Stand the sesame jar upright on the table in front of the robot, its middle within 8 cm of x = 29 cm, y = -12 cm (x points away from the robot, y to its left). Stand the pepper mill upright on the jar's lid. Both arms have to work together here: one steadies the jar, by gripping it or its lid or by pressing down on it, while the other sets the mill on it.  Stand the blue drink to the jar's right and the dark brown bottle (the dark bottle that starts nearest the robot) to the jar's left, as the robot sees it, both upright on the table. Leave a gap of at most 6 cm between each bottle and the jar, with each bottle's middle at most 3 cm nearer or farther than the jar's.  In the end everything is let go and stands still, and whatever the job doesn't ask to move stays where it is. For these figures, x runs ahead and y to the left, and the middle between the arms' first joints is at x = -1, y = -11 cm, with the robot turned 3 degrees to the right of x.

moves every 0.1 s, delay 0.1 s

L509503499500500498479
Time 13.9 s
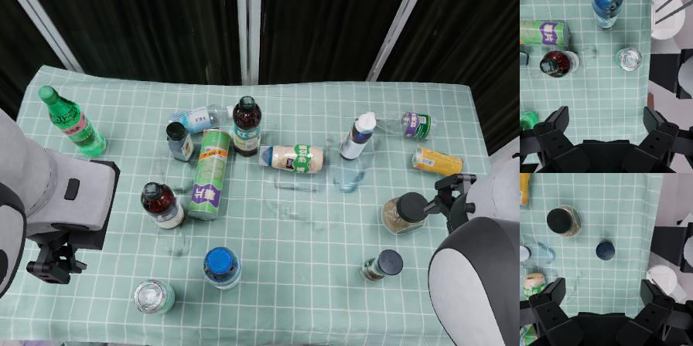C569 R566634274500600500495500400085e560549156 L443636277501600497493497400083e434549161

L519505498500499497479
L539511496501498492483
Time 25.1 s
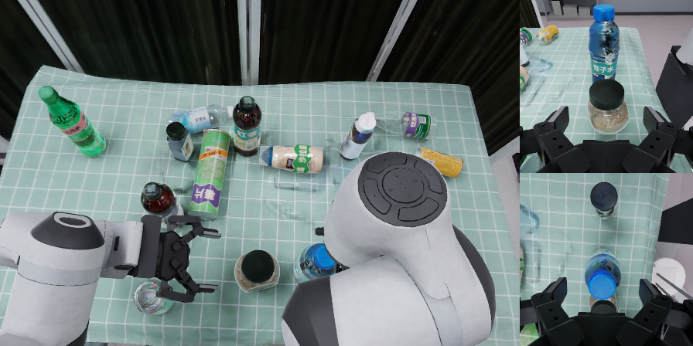C569 R542656273506600500500500400073e565545167 L487677273587550497497499400085e436543214

R555524502500499504500
R547527503500500504500
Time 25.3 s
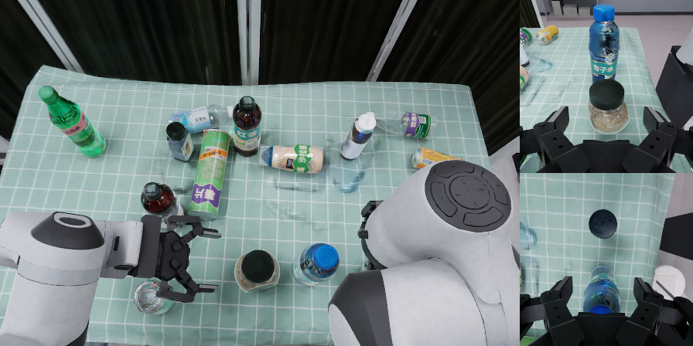C569 R556663273502600500500500400070e565544168 L487677273587550497497499400085e436543214

R543530503
R526525503
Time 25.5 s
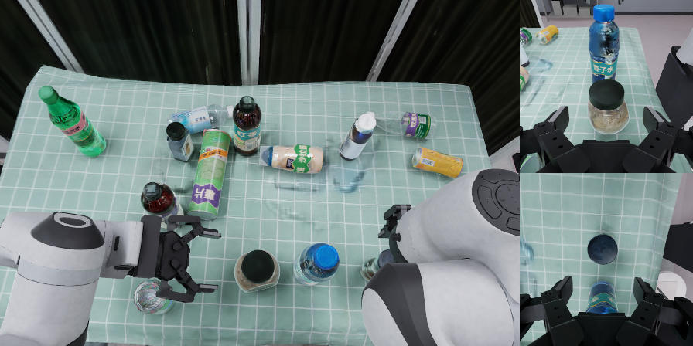C569 R563667273501600500500500400070e565543172 L487677273587550497497499400085e436543214

R513521501500500501500
R503509501
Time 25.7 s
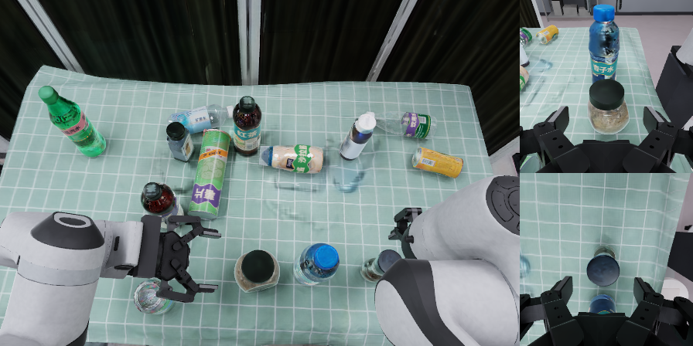C569 R566672273500600499500499400070e565542177 L487677273587550497497499400085e436543214

R501503500
hold
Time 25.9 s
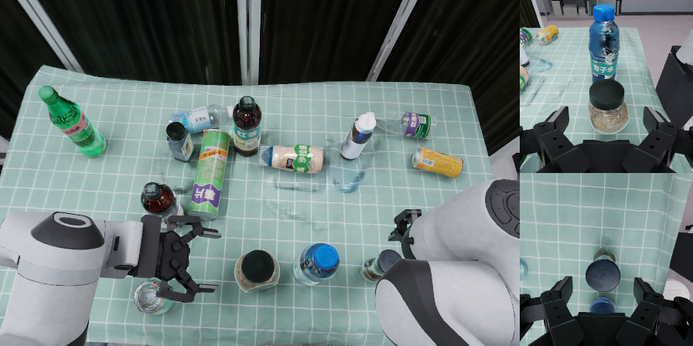C569 R567673273500600500500500400070e565542177 L487677273587550497497499400085e436543214

hold
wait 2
R500509500 L509505500
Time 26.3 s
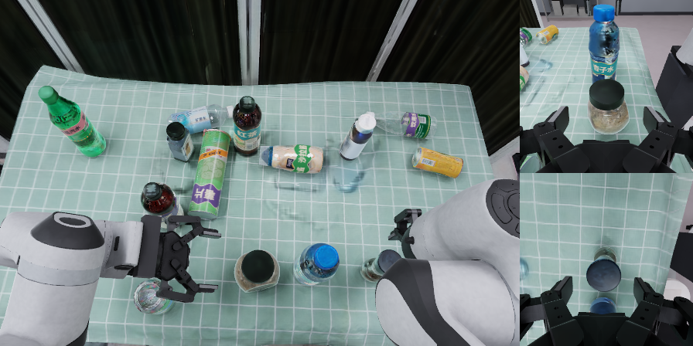C569 R567673273500600500500500400070e565542178 L487677273587550497497499400085e436543214

R501519500 L517511499
R501528500 L533521499
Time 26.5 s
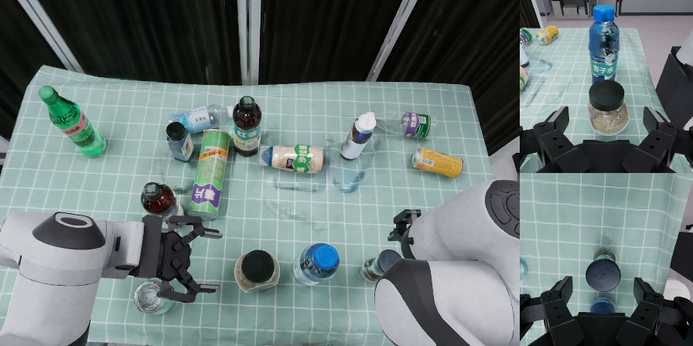C569 R567676273500600499500499400070e565542181 L490679273587549497497499400085e438544216

R501528501 L542527500
R500520501 L538524502
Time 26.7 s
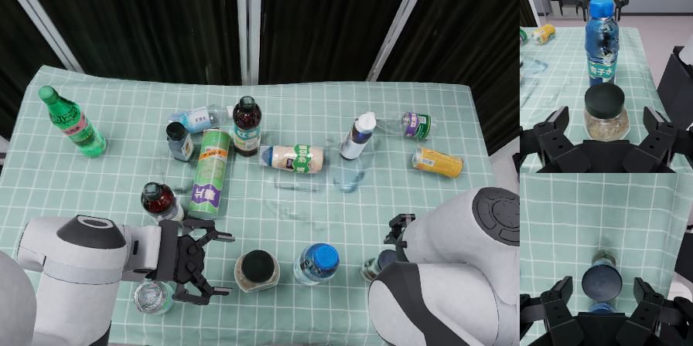C569 R567682273500600499500499400070e565541187 L498684272587549496496499400085e443546221

R500514501 L527518502
R500507501501500500460 L515510503
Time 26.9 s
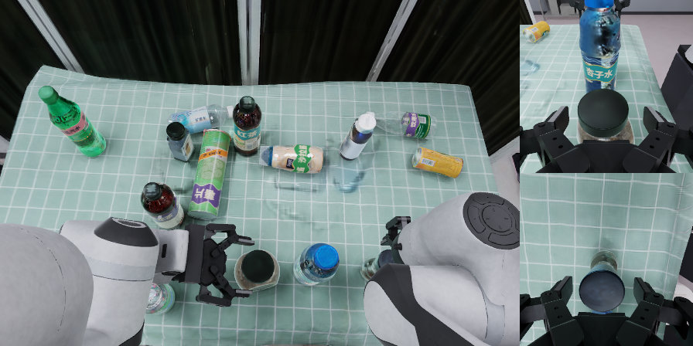C569 R567685273500600499500499400070e565541190 L504688272587550496496499400085e447547225

R501503501501500500460 L512508501
R500501500500500500460 L508506501501500500460
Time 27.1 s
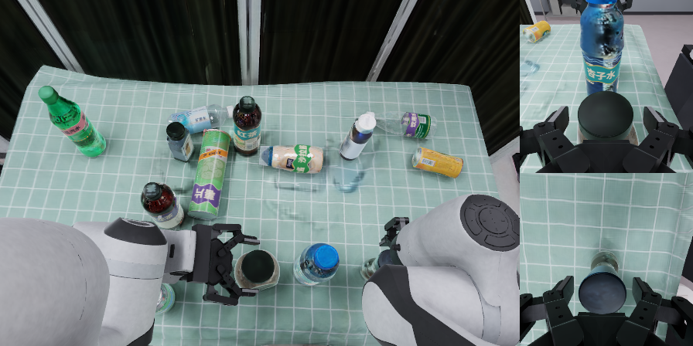C569 R567685273500600500500500400058e565541191 L506689272587549496497499400085e449548227

R501500500500500500460 L503503502501499501460
R501494500500500500460 L500501501500499500460
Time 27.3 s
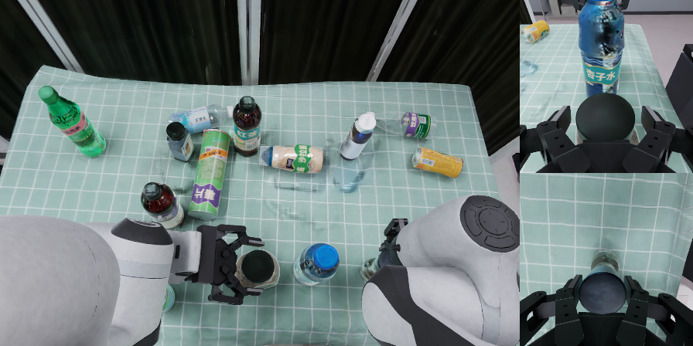C569 R567685273500600500500500400041e565541191 L507689272587550497497500400071e450549228

R501488500500500500460 L501501500500500500460
R500483500500499500460 L501502500500500500460
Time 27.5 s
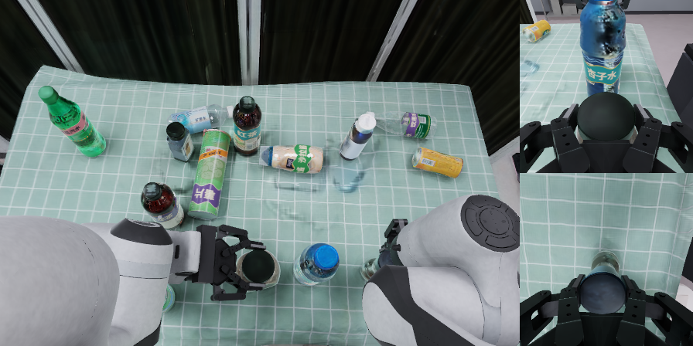C569 R567683273500600500500500400041e565541188 L507689272587550497497499400062e450549228

R501483500500499500460 L501503500500500500460
R501492500 L501503500500500500460
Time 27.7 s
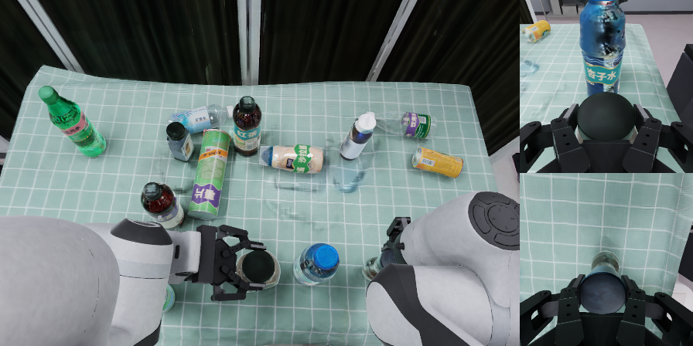C569 R566680273499600500501500400041e565542184 L507689272587549497497500400062e450549228

R501498501 L501503500
R501501500 L500503500
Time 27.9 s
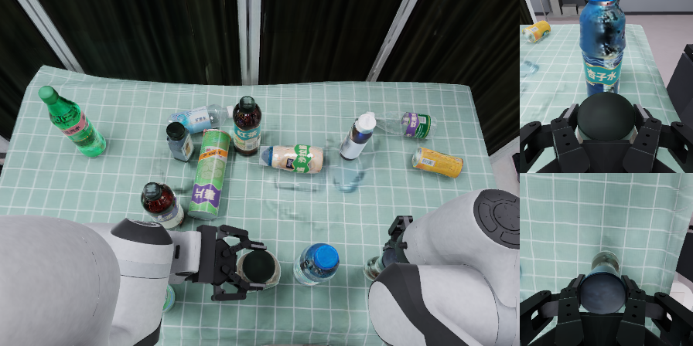C569 R566680273499600500501500400041e565542184 L507689272587549497497500400062e450549228

R501500501 L500503500
R501499501 L500503500
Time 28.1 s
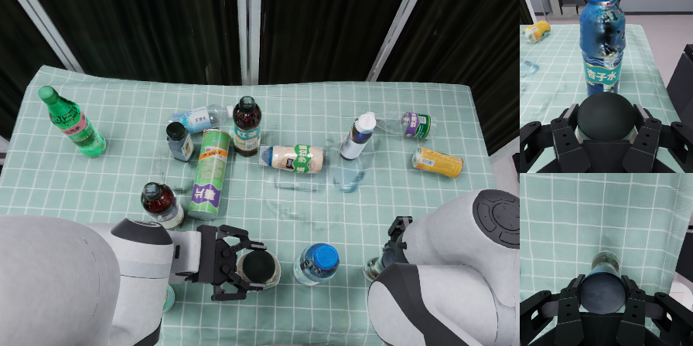C569 R567679274500600500501500400041e565542184 L507689272587549497497500400062e450549228

R501499501 L500503500
L500503500
L500503500
L500503500
L500503500
R496495506 L500503500
R491490511 L500503500
R481481521 L500503500
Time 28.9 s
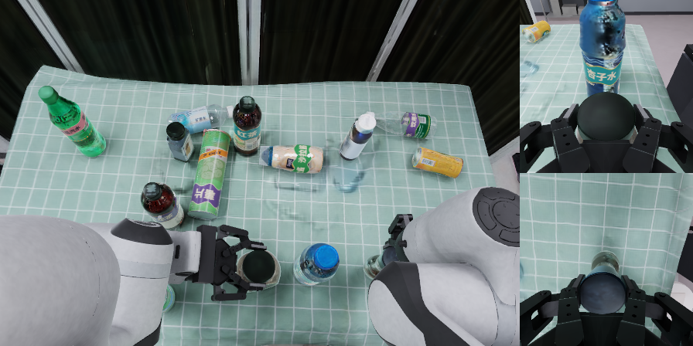C569 R566678276500600501501501400041e565542184 L507689272587549497497500400062e450549228

R473476527 L500503500
R466471532 L500503500
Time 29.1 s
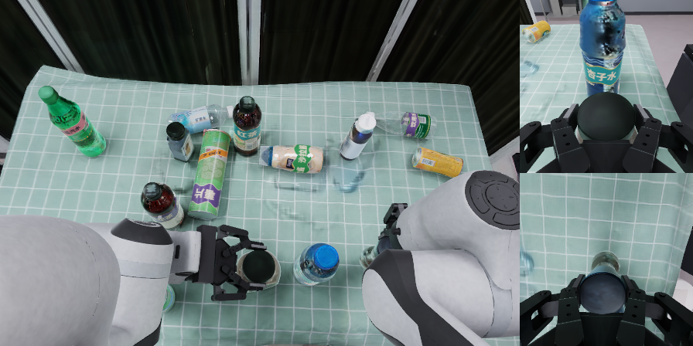C569 R559671283500600501501501400041e564541185 L507689272587549497497500400062e450549228

R464470532 L500503500
R461470529 L500503500
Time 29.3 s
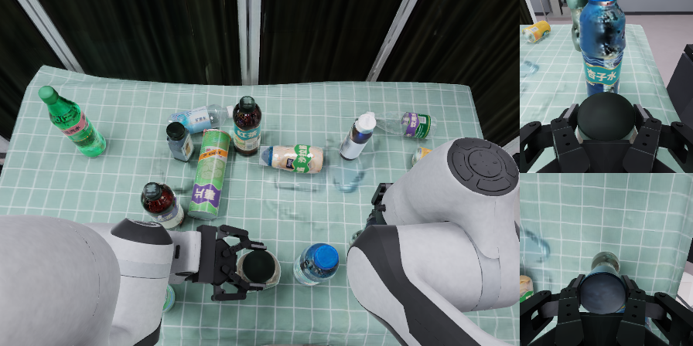C569 R553666288500600501501501400041e563541187 L507689272587549497497500400062e450549228

R459470527 L500503500
R456474520 L500503500
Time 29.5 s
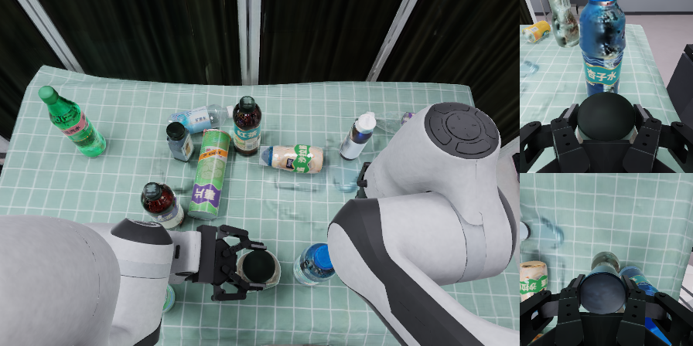C569 R545659294500600501501501400041e562541189 L507689272587549497497500400062e450549228

R455477514 L500503500
R453481501 L500503500
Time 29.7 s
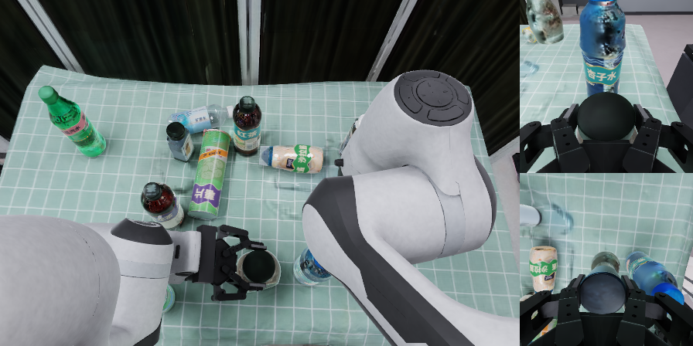C569 R535654297500600501501501400041e561541191 L507689272587549497497500400062e450549228

R451482493 L500503500
R454487480 L500503500
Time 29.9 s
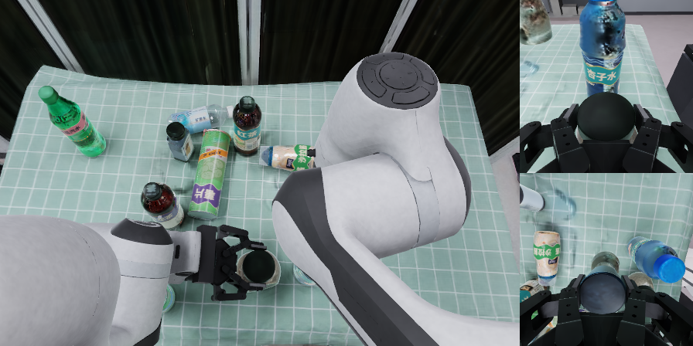C569 R525650296500600500501500400041e560541191 L507689272587549497497500400062e450549228

R458490472 L500503500
R466498460 L500503500
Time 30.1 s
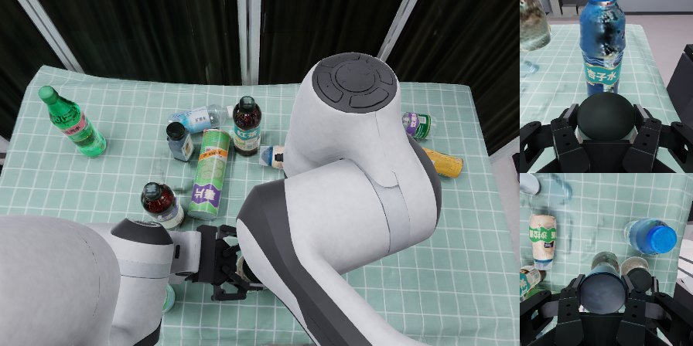C569 R516648291500600500501500400041e559541188 L507689272587549497497500400062e450549228

R470502454 L500503500
R479510459 L500503500
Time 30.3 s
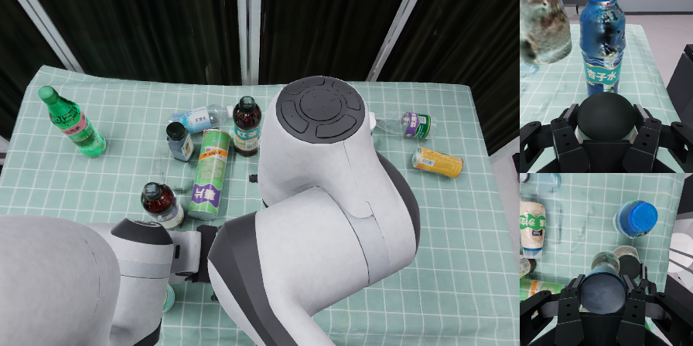C569 R509649279501600500501500400041e561542181 L507689272587549497497500400062e450549228

R483514469 L500503500
R491522485 L500503500
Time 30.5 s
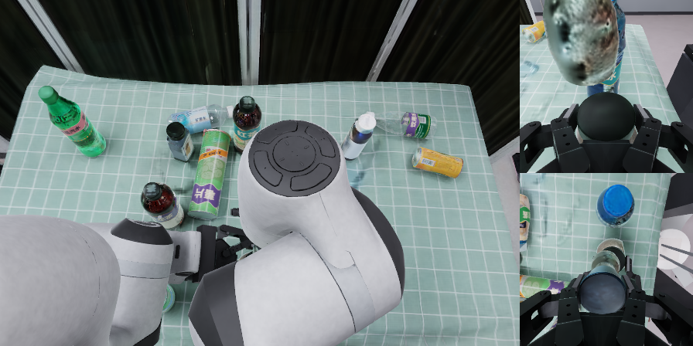C569 R506651275501600500501500400041e561542179 L507689272587549497497500400062e450549228

R495526493 L500503500
R498522499 L500503500
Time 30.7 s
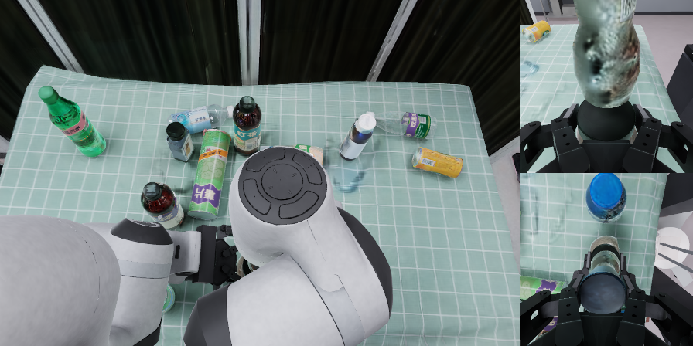C569 R505656273500600500501500400041e560542180 L507689272587549497497500400062e450549228

R498516500 L500503500
R498509500 L500503500
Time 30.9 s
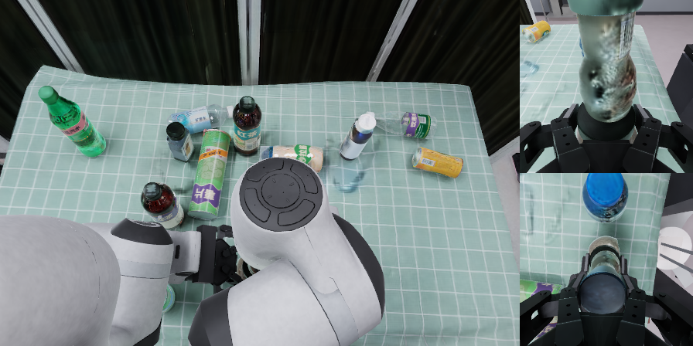C569 R505659273500600500501500400041e560542182 L507689272587549497497500400062e450549228

R499509500 L500503500
R499507500 L500503500
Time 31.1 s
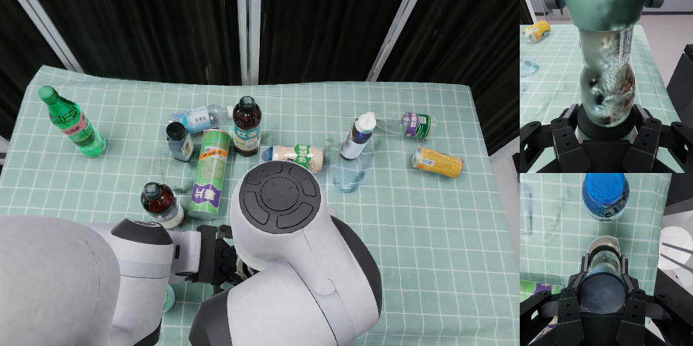C569 R505661273500600500501500400041e559542183 L507689272587549497497500400062e450549228

R499503500 L500503500
R499502500 L500503500
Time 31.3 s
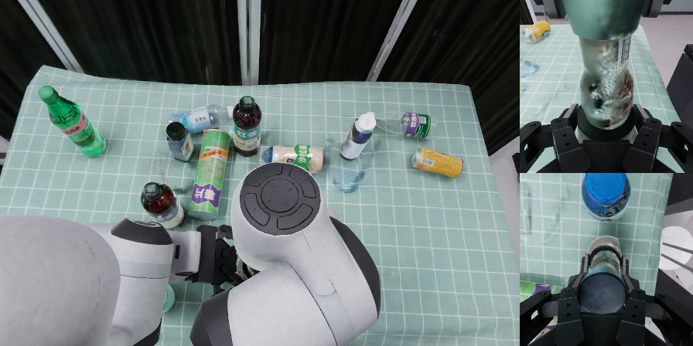C569 R505661273500600500501500400041e559542183 L507689272587549497497500400062e450549228

R499502500 L500503500
R499502500 L500503500
R499502500 L500503500
R499502500 L500503500
R499502500 L500503500
R499502499 L500503500
R499502499 L500503500
R499502499499501500535 L500503500
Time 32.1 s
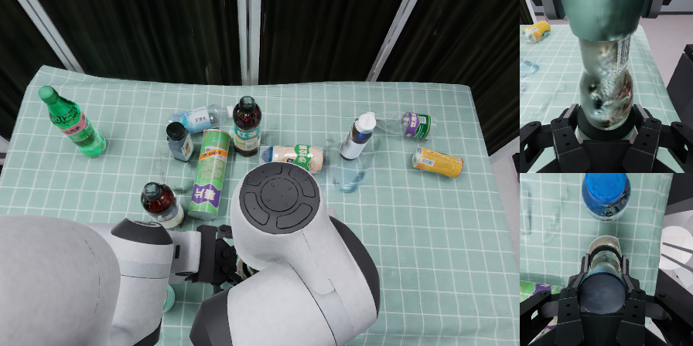C569 R505661273500600500501500400041e559542183 L507689272587549497497500400062e450549228

R500502499499501500535 L500503500
R500502499500500500535 L500503500
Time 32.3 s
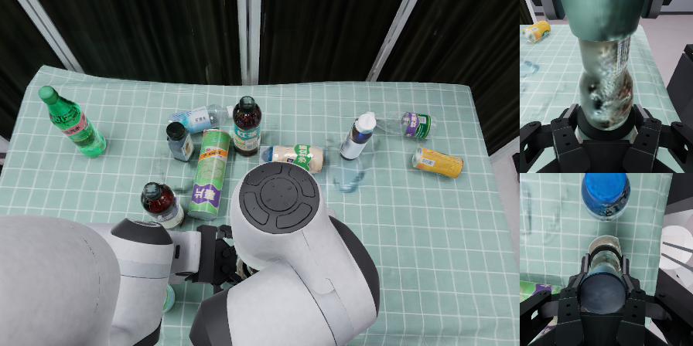C569 R505662273500600500500500400048e559542184 L507689272587549497497500400062e450549228

R500501500500500500528 L500503500
R500490500500500500519 L500503500
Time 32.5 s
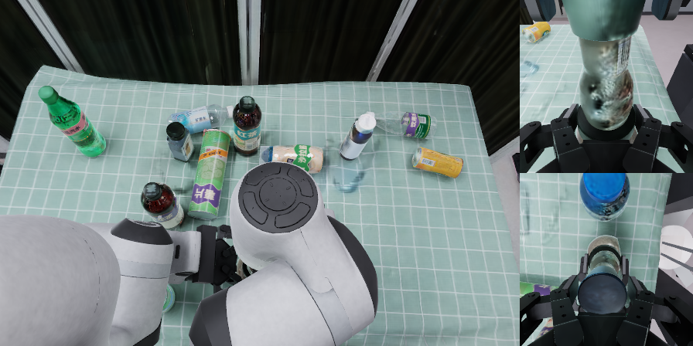C569 R505662273500600500500500400070e559542184 L507689272587549497497500400062e450549228

R501480500500500500510 L500503500
R505474500 L500503500500500501524
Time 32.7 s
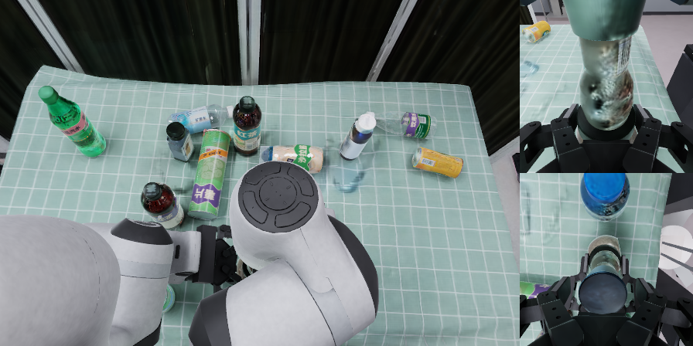C569 R505658273500600500500500400076e559542182 L507689272587549497497500400062e450549228

R510477499 L500503500500500501524
R522483499 L500503500500500501524
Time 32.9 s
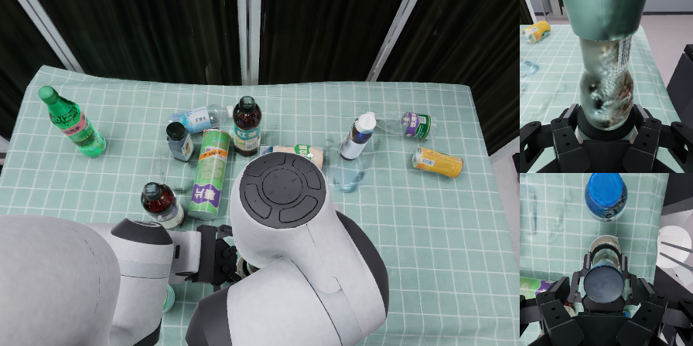C569 R507653273500600500500500400076e561542178 L507690272587550497497499400069e450549228

R529484500 L501501500500500500516
R541486500 L492495501500500500506
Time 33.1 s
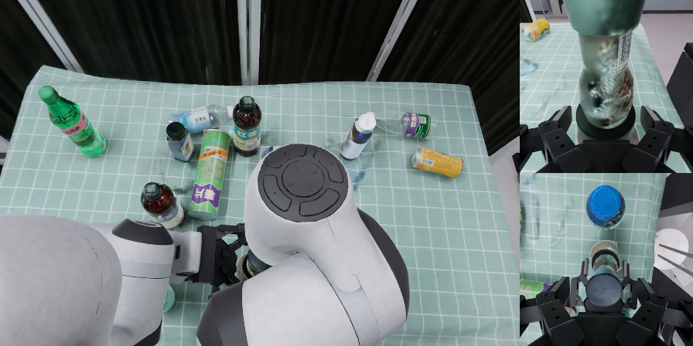C569 R514649273500600500500500400076e564543173 L507690272587550497497499400085e450549228

R546489500 L482490500
R538494500 L463477502500500506500
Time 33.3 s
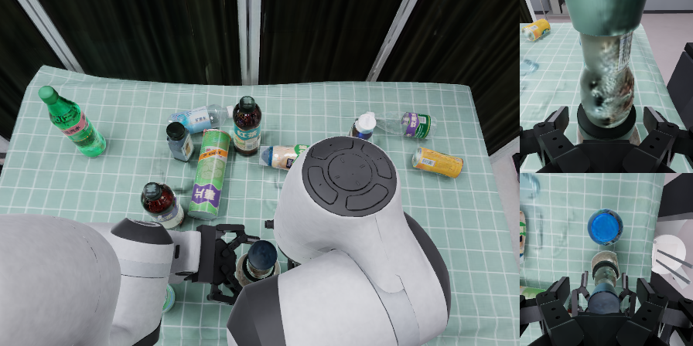C569 R522648273500600500500500400076e565544169 L504689273586550497497500400085e448548226

R527496499 L453468503500499511500
R511498499 L454459510500499520469
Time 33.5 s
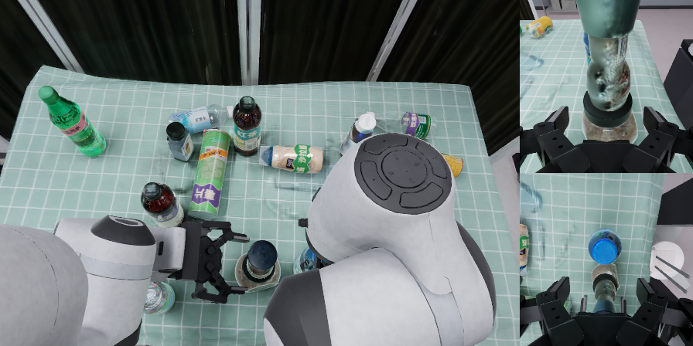C569 R527647273500600500500500400076e566545167 L494683274582557498498500400085e441544216

R505499499 L461458514499500525469
L469460520499500528473
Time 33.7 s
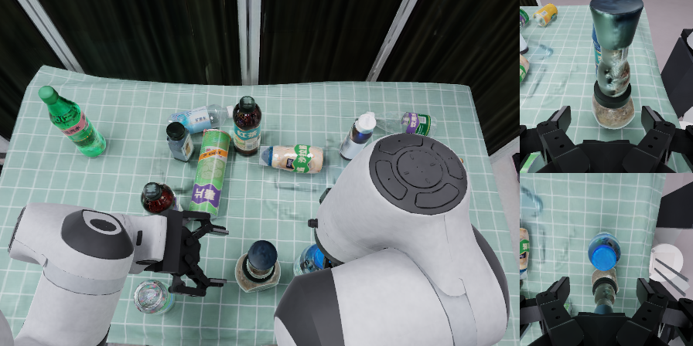C569 R529647273500600500500500400076e567545166 L486674278571571499498500400071e434542202

L472462520499499528483
L470469520499499527493
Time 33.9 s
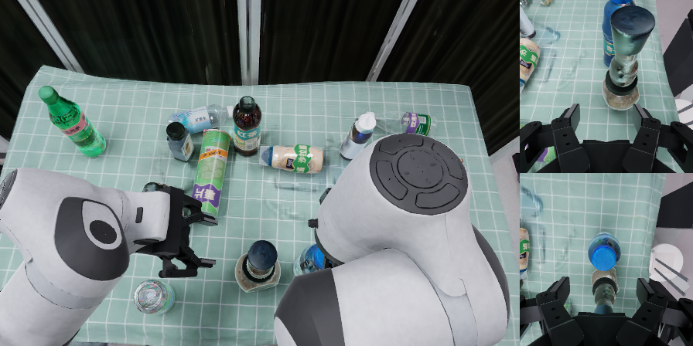C569 R529647273500600500500500400076e567545166 L480666282556583499499500400054e431542191

L470472522499499525500
L464478527499499526500
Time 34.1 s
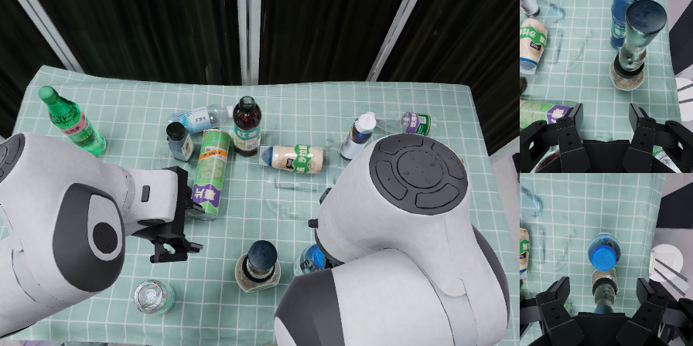C569 R529647273500600500500500400076e567545166 L475660287540592500499500400054e432542187

L458481533499499528500
L459489534499499524500
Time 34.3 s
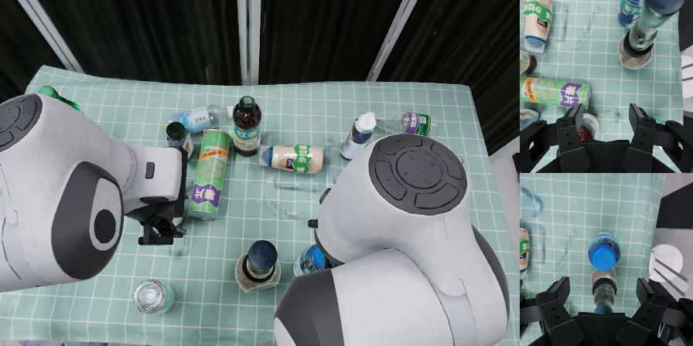C569 R529647273500600500500500400076e567545166 L466656294521598500500500400054e435542189

L462495532499499519500
L474507520500499512500
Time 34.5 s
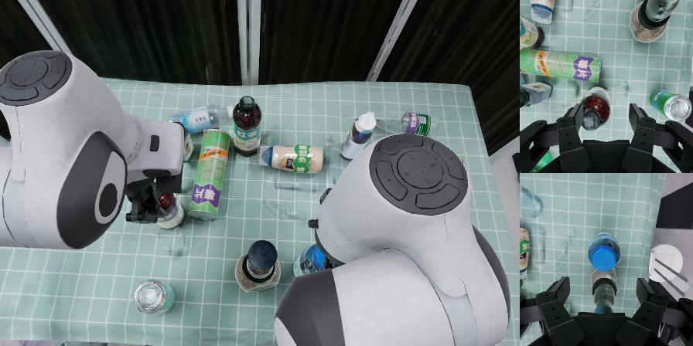C569 R529647273500600500500500400076e567545166 L457655302505600499500499400054e437541195

L486512511500499508500
L497509503500500504500
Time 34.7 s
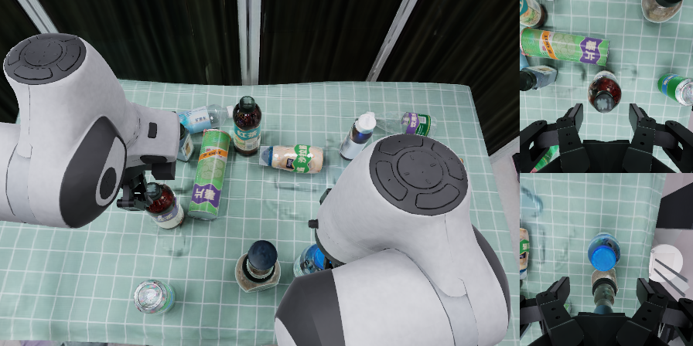C569 R529647273500600500500500400076e567545166 L456657303502600499501499400054e438541198

L497502502
L498497500
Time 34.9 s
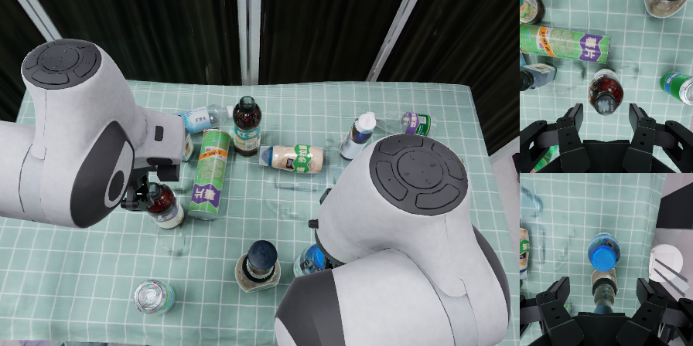C569 R529647273500600500500500400076e567545166 L456658304500600499500499400054e438541199

L497498499
L498499499
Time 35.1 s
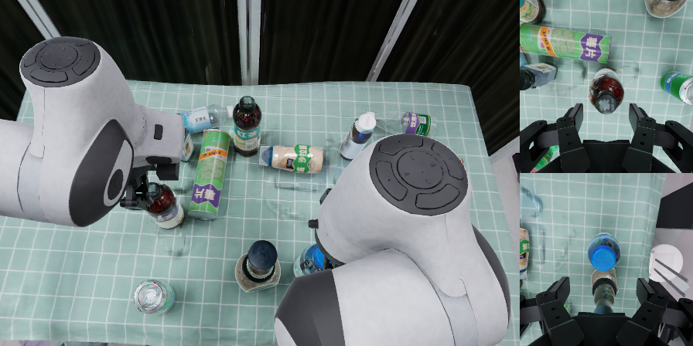C569 R529647273500600500500500400076e567545166 L455658303500600499500499400054e438541199

hold
hold
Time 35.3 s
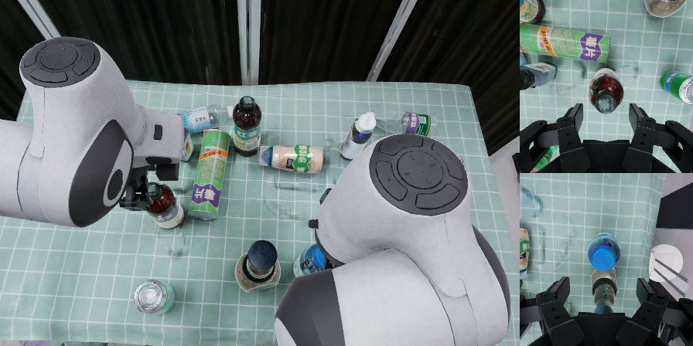C569 R529647273500600500500500400076e567545166 L455658303500600499501499400054e438541198

hold
hold
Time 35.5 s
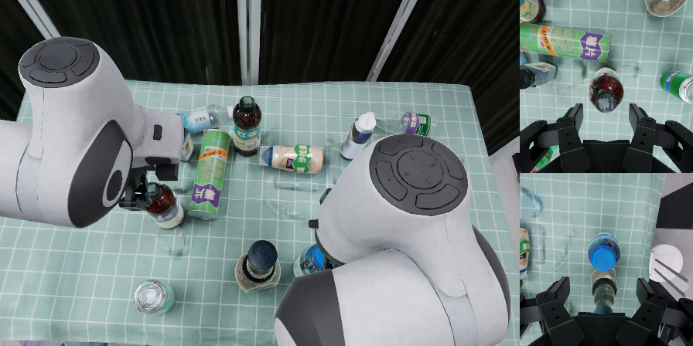C569 R529647273500600500500500400076e567545166 L455658303500600499501499400054e438541198

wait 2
L500508500
L500516501
L501521501
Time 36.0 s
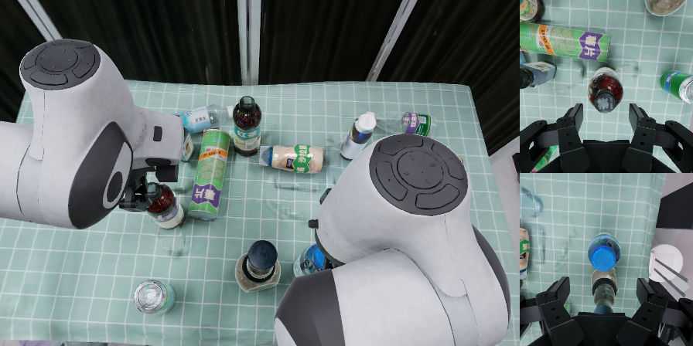C569 R529647273500600500500500400076e567545166 L455660303500600499501499400054e438541200

L501520502
L500514501
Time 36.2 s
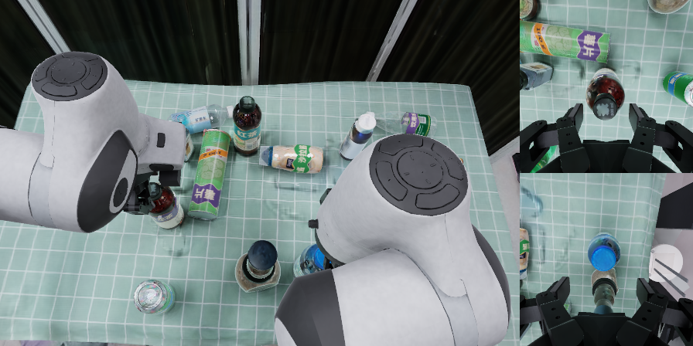C569 R529647273500600500500500400076e567545166 L455664303500600499501499400054e439542202

L500512501
L500507501501500500460
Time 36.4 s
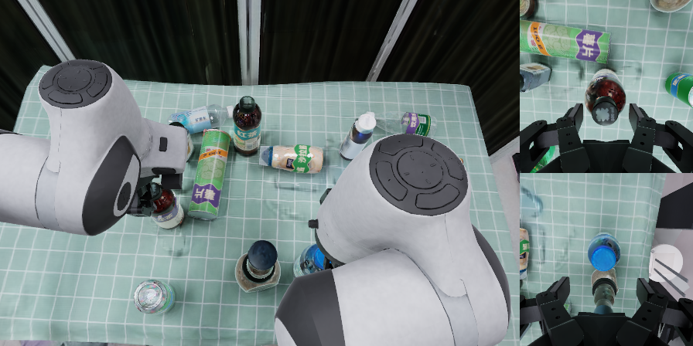C569 R529647273500600500500500400076e567545166 L455667303500600499501499400051e439542204

L500503501501500500460
L500500501500500500460
